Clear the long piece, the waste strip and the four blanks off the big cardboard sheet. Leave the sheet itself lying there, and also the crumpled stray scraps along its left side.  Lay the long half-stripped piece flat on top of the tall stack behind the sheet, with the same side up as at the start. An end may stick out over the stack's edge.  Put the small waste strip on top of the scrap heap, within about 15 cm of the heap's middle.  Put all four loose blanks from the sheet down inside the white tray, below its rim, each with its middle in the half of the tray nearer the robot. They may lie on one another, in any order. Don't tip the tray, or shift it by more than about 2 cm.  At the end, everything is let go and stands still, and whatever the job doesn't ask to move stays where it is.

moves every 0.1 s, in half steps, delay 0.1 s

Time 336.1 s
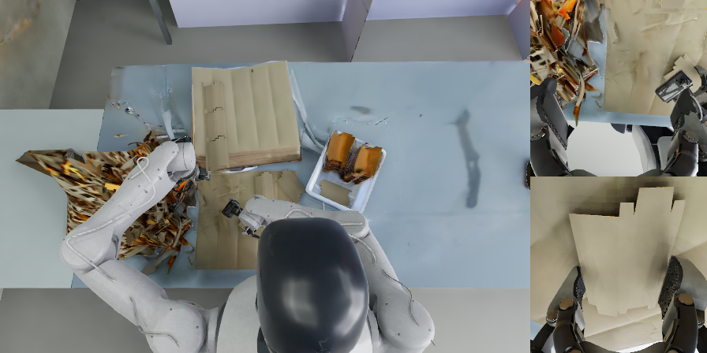C570 R488833321493600504554501584076e563740296 L439778347495600508599504511100e398699276

R507492503500500500504
R507480503
R503448504
R497424505
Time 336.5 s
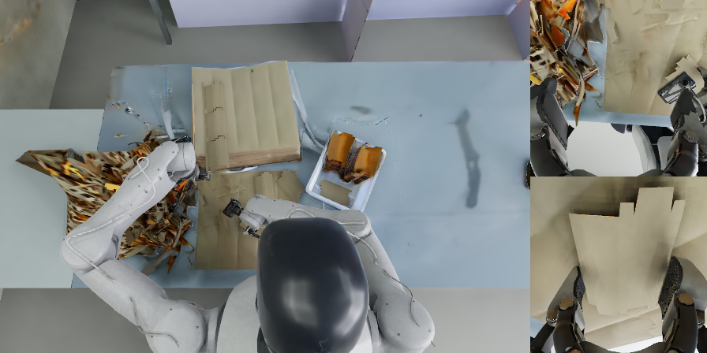C570 R490831321494600503554500584076e564739297 L439778347495600508599504511100e398699276

R495446507
R497480509
R500496502
hold
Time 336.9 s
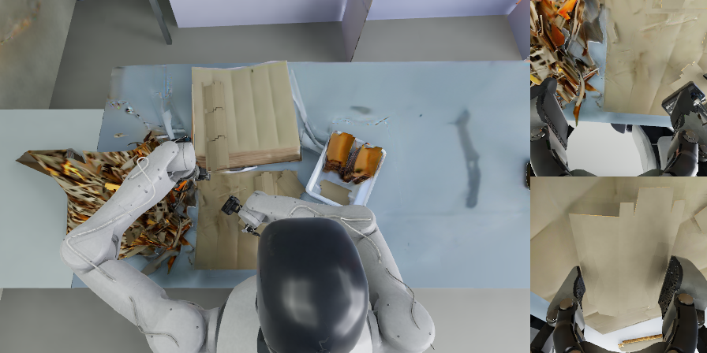C570 R489823322493600504554500584076e566735299 L439778347495600508599504511100e398699276

hold
R500496502
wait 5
R517476507500500500506
R533450515
R564428534502496502500
R590418542502492502500
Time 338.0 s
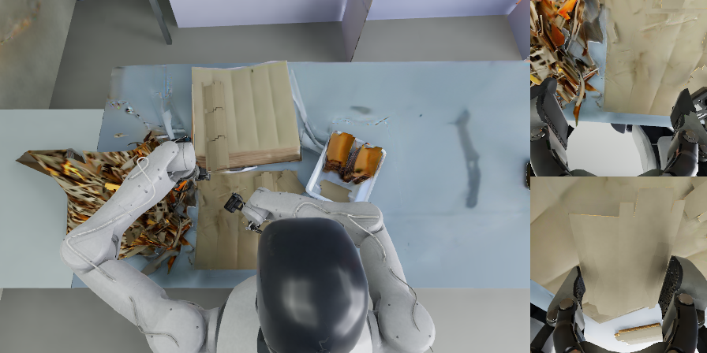C570 R494816323493600503553501585076e572732301 L439778347495600508599504511100e398699276

R614434554504494501500
R621452557504494501500e608448503
R631476556502494500500e604458491
R634490561502494500500
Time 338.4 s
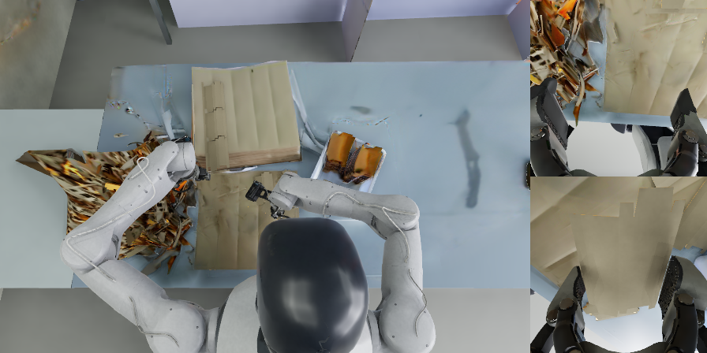C570 R515804332491600504548501588076e592723302 L439778347495600508599504511100e398699276

R635502557502496500500
R635502555502496502500
R634502553500496502500
R637502557502496500500
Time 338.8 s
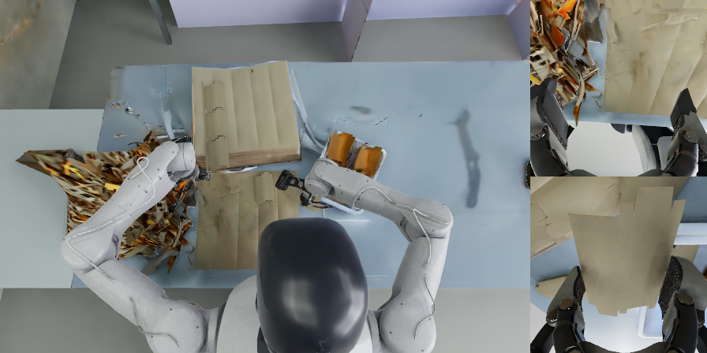C570 R541803343489599504542501591076e610719297 L439778347495600508599504511100e398699276

R628506554
R619510547500500500500
R587524534
R560536523
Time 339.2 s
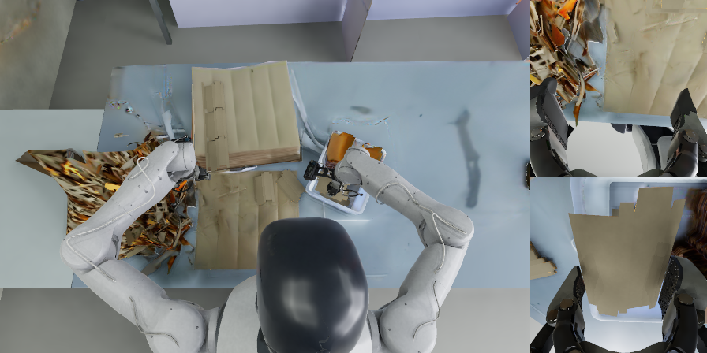C570 R564804353489599505539500592076e619717292 L439778347495600508599504511100e398699276

R527572506
R518600501
R507606493
R503596491e472556501
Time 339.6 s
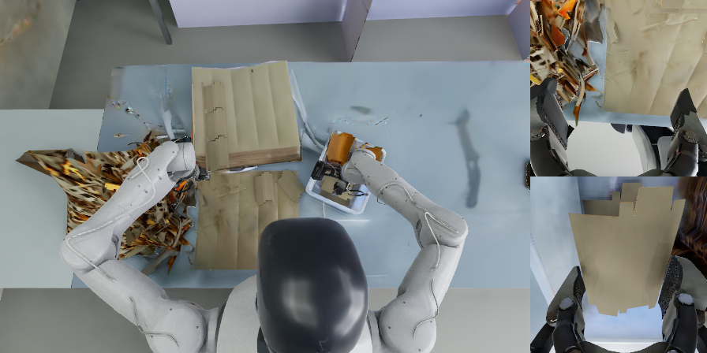C570 R570817357489599506540499592076e617722292 L439778347495600508599504511100e398699276

R501570492e477546498
R496552490
R497526496500500500514
R499512496500500500509
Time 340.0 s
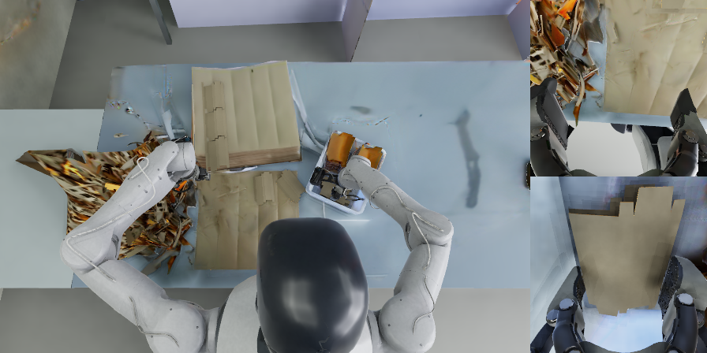C570 R570830356489599505540500592078e613729292 L439778347495600508599504511100e398699276

R502504498500500500505
R499504496
R499504496
R499504496
R500504498
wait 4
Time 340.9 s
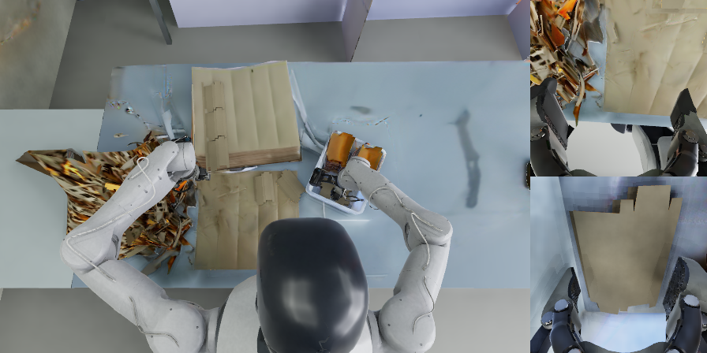C570 R570830356489599505540500592086e614729292 L439778347495600508599504511100e398699276

R502470500
R502440500
R497398507
R493376509502502502500
R481398509502510502500
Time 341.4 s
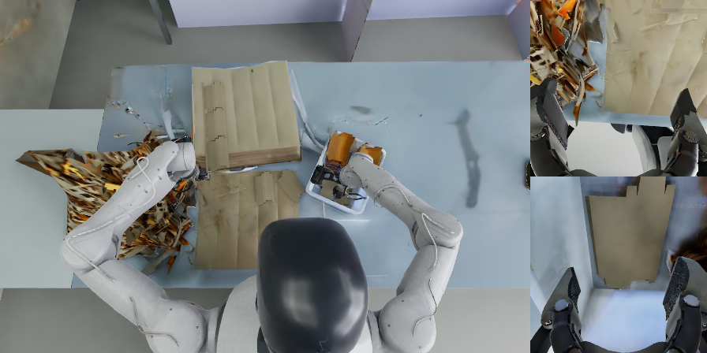C570 R570818354490599503540501592086e617725291 L439778347495600508599504511100e398699276

R471432509504520501500
R447464499502524500500e487502508
R428476496502526500500
R389494488501536504500
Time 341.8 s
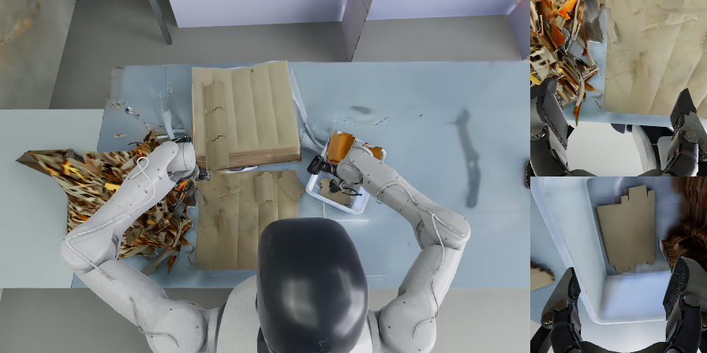C570 R564806356491599507555499584086e617721292 L439778347495600508599504511100e398699276

R368506485500546502500
R355512481498546502500
R355514483498546502500
R360524484498546502500
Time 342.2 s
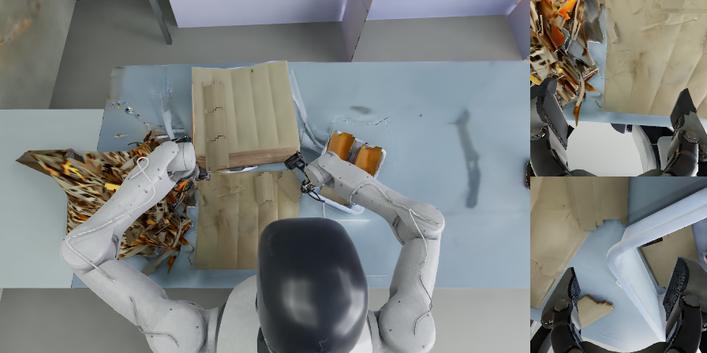C570 R540807354494599510581499559086e603726298 L439778347495600508599504511100e398699276

R359534482500546502500
R368552483500548502504
R371562483499548504500
R398562482496534503500
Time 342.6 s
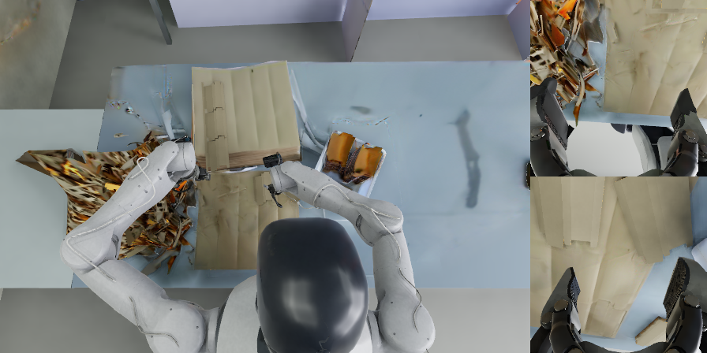C570 R514815352498599513597499526088e580734300 L439778347495600508599504511100e398699276

R418556481496520503500
R447540488498510500500
R464530490
R481514497
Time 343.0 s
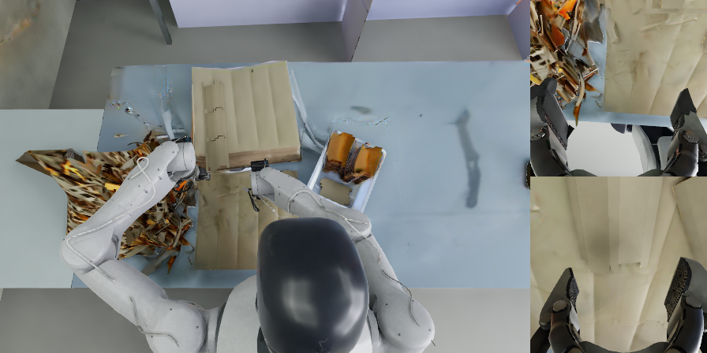C570 R500826350499599512599499513089e561739296 L439778347495600508599504511100e398699276

R493504497
hold
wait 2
R498504500
R498510500
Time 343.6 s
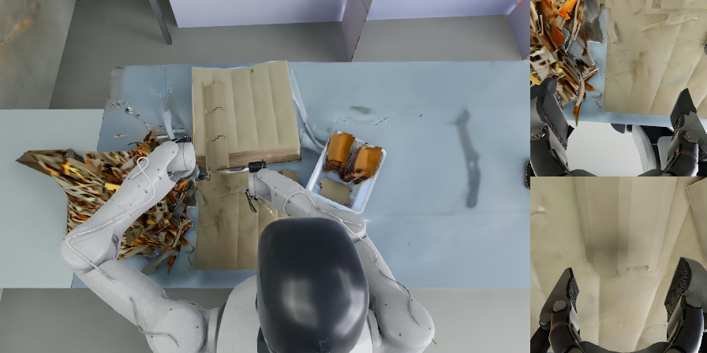C570 R499827350499599512599500513089e558739295 L439778347495600508599504511100e398699276

R497512496
R497512496500498502500
R497514496
R500514498
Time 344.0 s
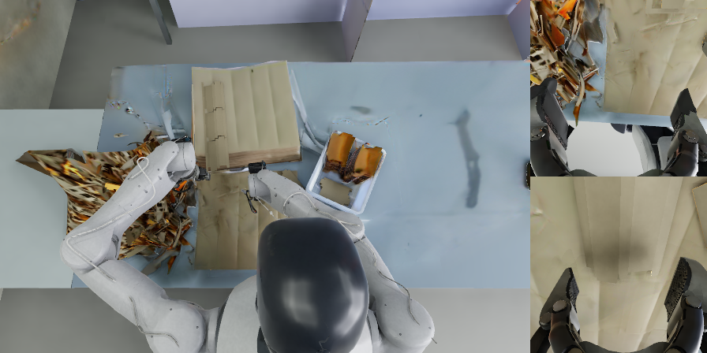C570 R499829349498599513599500514089e557740294 L439778347495600508599504511100e398699276

R500514498
R498512498
R498512498
R500508498
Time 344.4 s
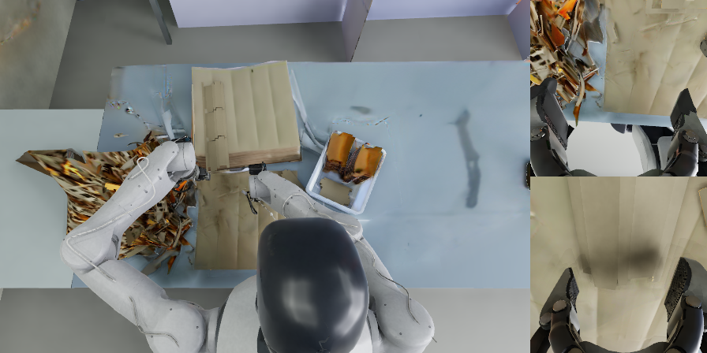C570 R499832349498599513599500514089e556741293 L439778347495600508599504511100e398699276

R500506498
R498506500
R498506500
R498506498
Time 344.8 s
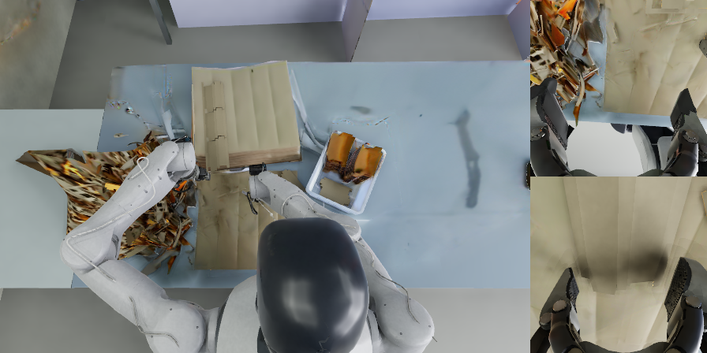C570 R499833350498599513599500514089e555741292 L439778347495600508599504511100e398699276

R499508496
R500500500
hold
hold
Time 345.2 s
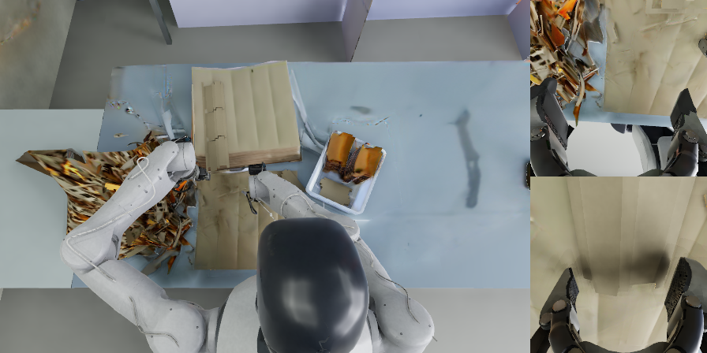C570 R498833350498599513599500514089e554741292 L439778347495600508599504511100e398699276

hold
R500500500500500500480
R500500500500500500480
R502502500500500500487
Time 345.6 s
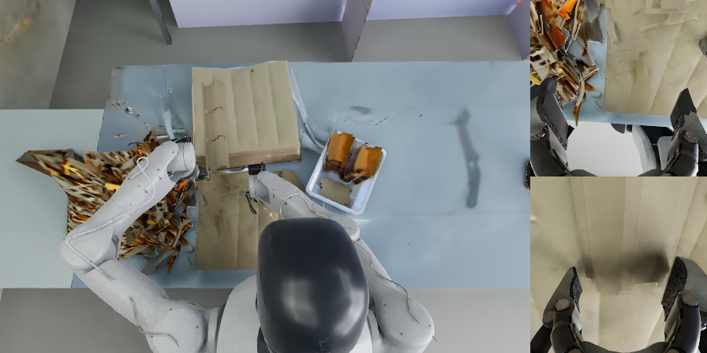C570 R498833350497599513599501514080e554741292 L439778347495600508599504511100e398699276

R504504499500500500494
R504504499500500500494
R504504499500500500494
R504492497500500500504
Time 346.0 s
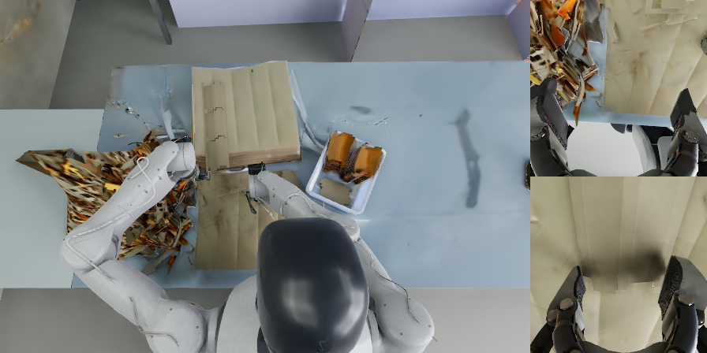C570 R498833350497599513599501514076e554741293 L439778347495600508599504511100e398699276

R504480497
R500450502
R499424506
R499446508
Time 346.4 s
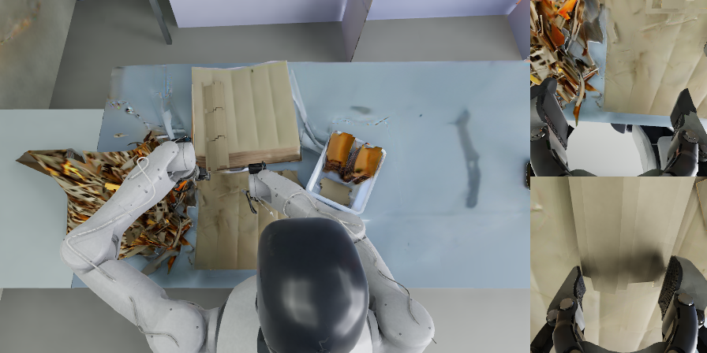C570 R498827349498599511599501514076e558740294 L439778347495600508599504511100e398699276

R501480508
hold
hold
hold
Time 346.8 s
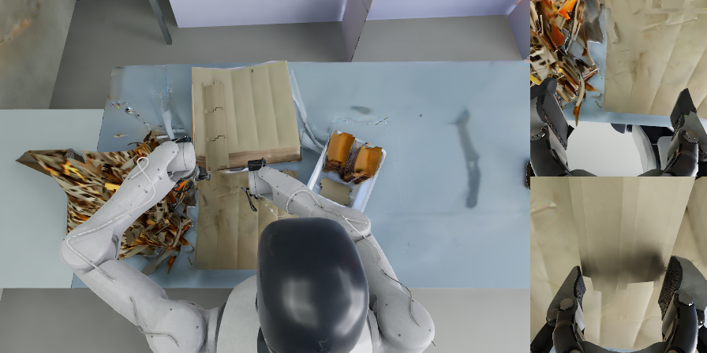C570 R498823350497599512599501514076e562738297 L439778347495600508599504511100e398699276

R516474501502494498507
R531450501502488500500
R564430510502472500500
R591420509502456500500
R614432516504452499500
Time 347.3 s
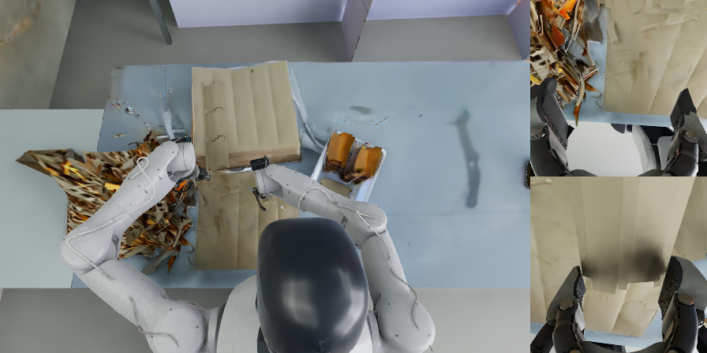C570 R506812348495599511595501530076e574733300 L439778347495600508599504511100e398699276

R626448514504452497500
R633474511502454498500
R633488511502454498500
R637498508502454498500
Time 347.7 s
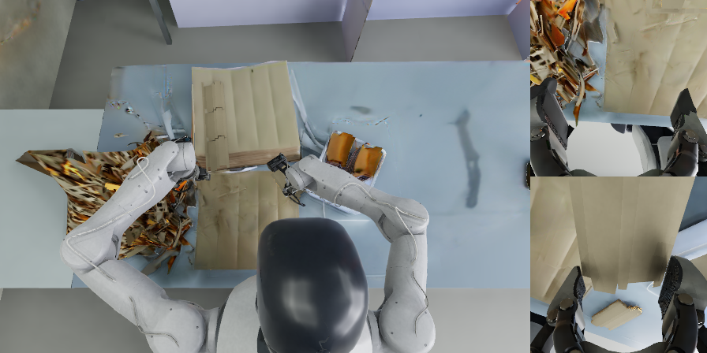C570 R529804350491599510577501563076e599726300 L439778347495600508599504511100e398699276

R635498508500454500500
R635498508500454500500
R635498508502454498500
R622502504502466498500
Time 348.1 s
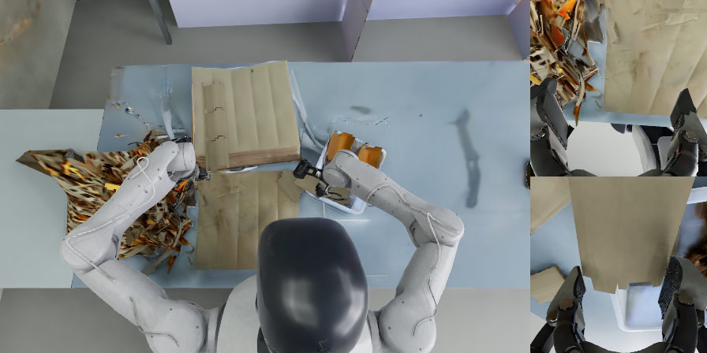C570 R556804351489599506548500588076e617722293 L439778347495600508599504511100e398699276

R610506504502478500500
R576520504500492500500
R551532504
R526562500
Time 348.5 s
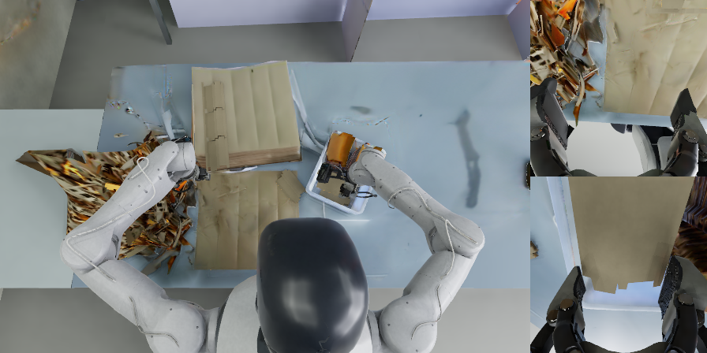C570 R574806352488599505535499594076e625720287 L439778347495600508599504511100e398699276

R518588497
R507594493
R499586492
R497562494
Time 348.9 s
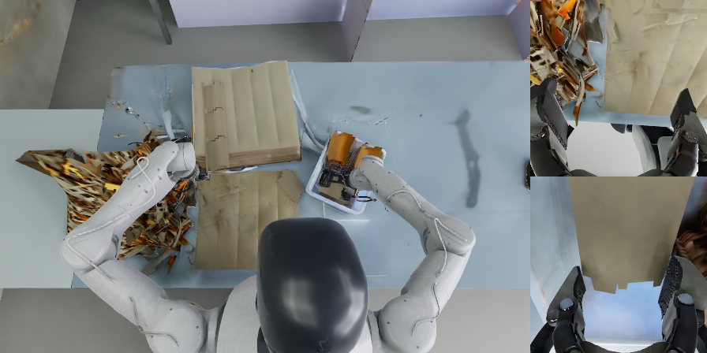C570 R577821352488599506536499593076e623725287 L439778347495600508599504511100e398699276

R499544494e486530498
R500522498500498500514e493520497
R495508497500500502510
R496500501500500502505
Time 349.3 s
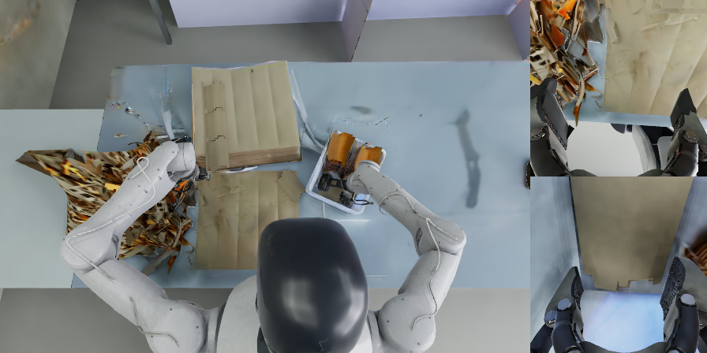C570 R578829352489599505535499594083e620730287 L439778347495600508599504511100e398699276

hold
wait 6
R500472500
R500446500
R497408507
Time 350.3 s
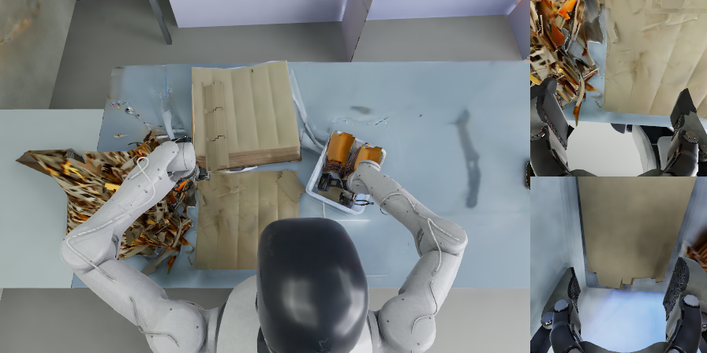C570 R577826351488599504535500594086e622729287 L439778347495600508599504511100e398699276

R495388507
R484406511504504499500
R473434510504506499500
R450460504502506502500
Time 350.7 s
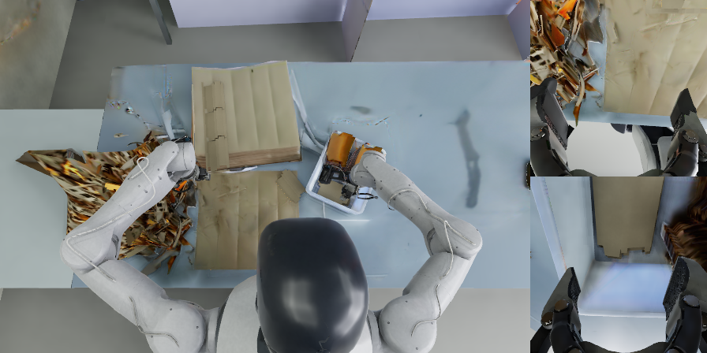C570 R575808352489599505538500593086e625722286 L439778347495600508599504511100e398699276

R432470505502508502500
R401484504500510502500
R380492508500512502500
R369500507502512502500
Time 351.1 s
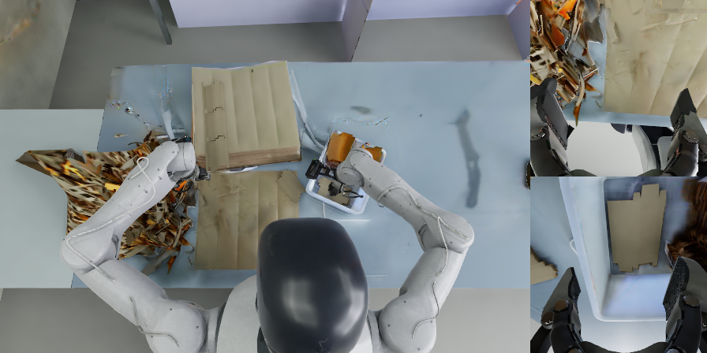C570 R560804353488599507546499589086e619722291 L439778347495600508599504511100e398699276

R371508503502512502500
R377528502500510502500
R383544503500512502500
R401572500500514500504
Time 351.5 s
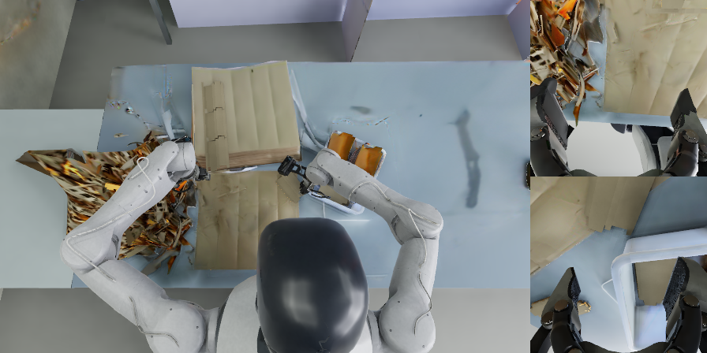C570 R536807355488599510555499583086e602727298 L439778347495600508599504511100e398699276

R416594495498512500500
R446594493498508500500
R465580494
R483556497
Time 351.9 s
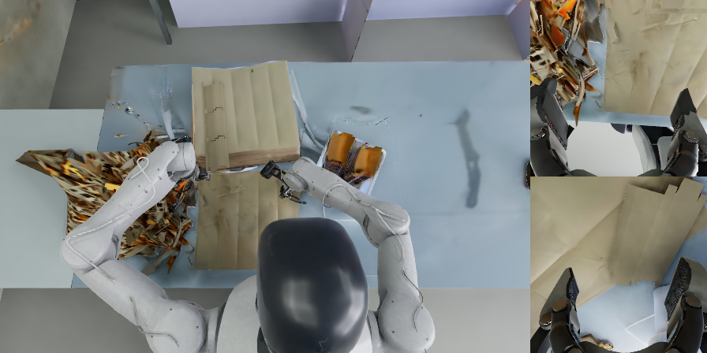C570 R521823356487599511561499579089e587735300 L439778347495600508599504511100e398699276

R489540496
R495520497
R499508496
hold
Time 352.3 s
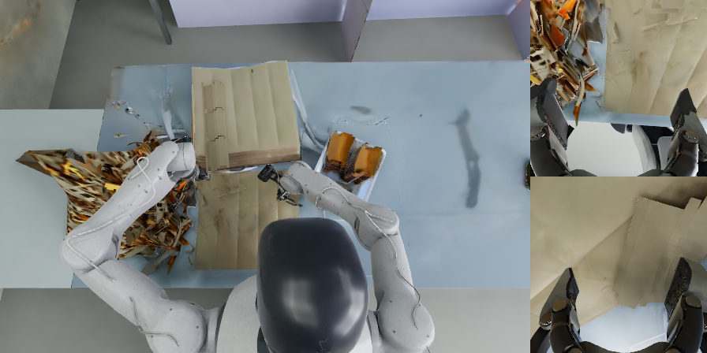C570 R519830355487599510561500579089e581738299 L439778347495600508599504511100e398699276

hold
R504506499
R508516499
R508516499
R504512497
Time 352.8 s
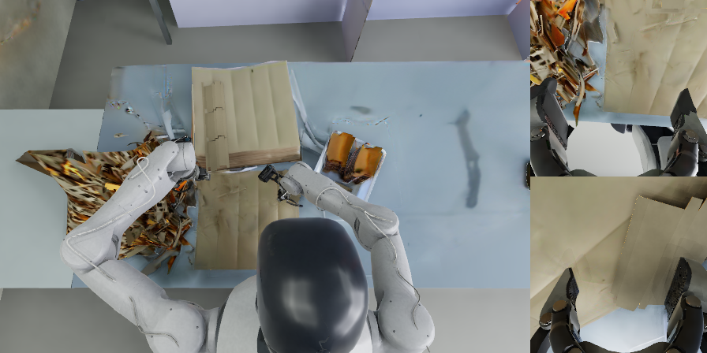C570 R520831355487599511561499579089e581738298 L439778347495600508599504511100e398699276

R500508498
R500510498
R487508480
R473506462
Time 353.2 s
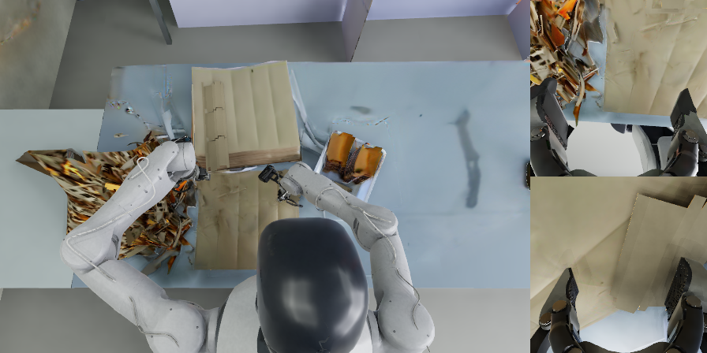C570 R520832355488599511562499579090e581739298 L439778347495600508599504511100e398699276

R463506447
R463506445
R478510463
R480510465
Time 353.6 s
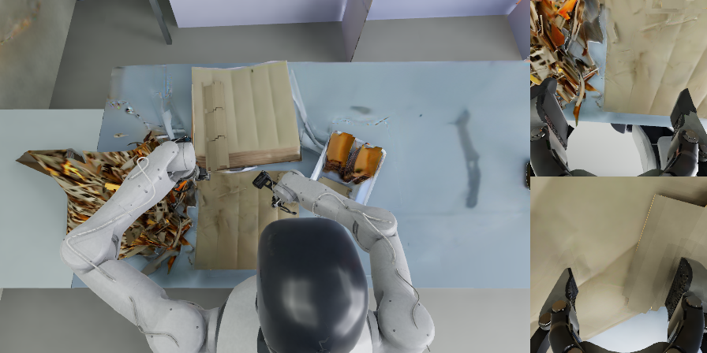C570 R514832349488599512562498578091e581740298 L439778347495600508599504511100e398699276

R480508463
R475508459
R485506470
R487506472
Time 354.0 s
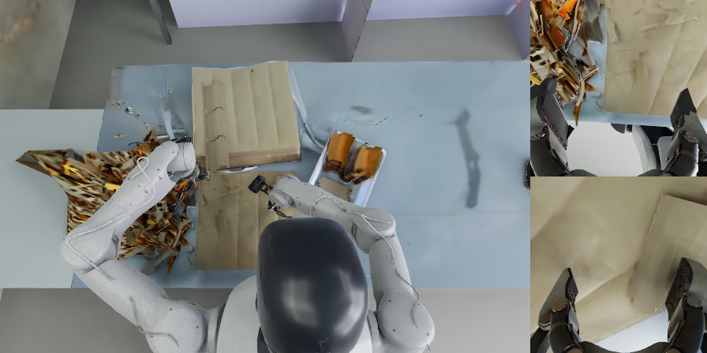C570 R510832345488598512562498578091e580741297 L439778347495600508599504511100e398699276

R488506474
R488508474
R488508476
R488508474
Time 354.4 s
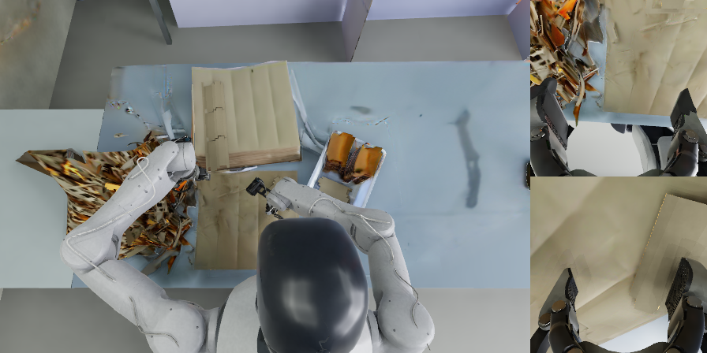C570 R508832342488599512562498578091e580741297 L439778347495600508599504511100e398699276

R487510472
R490508473
R494508479
R497506482
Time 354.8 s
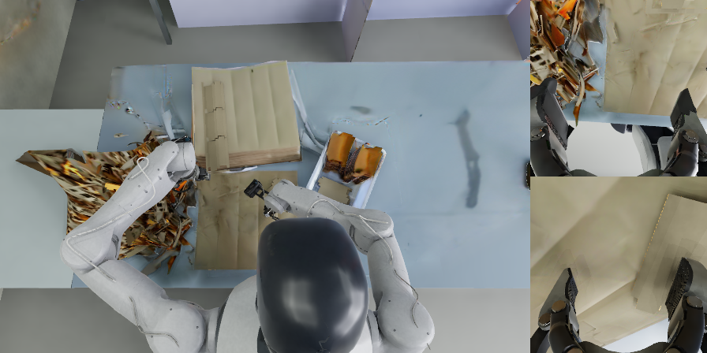C570 R506832340488598512562498578091e579742297 L439778347495600508599504511100e398699276

R499506484
R499506484e499512492
R500500500500500500500
hold
